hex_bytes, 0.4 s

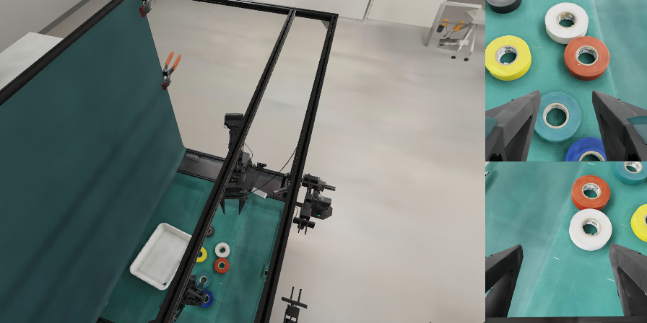R -52 1242 581, -1 62 -79, -99 -8 -6, 65. L -196 1279 272, 35 61 71, 91 -3 -42, 39. Camera 1459, 0 82 58, 100 0 0

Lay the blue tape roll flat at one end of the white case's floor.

75D6447B39394A77610006C08F788F78849E88667E
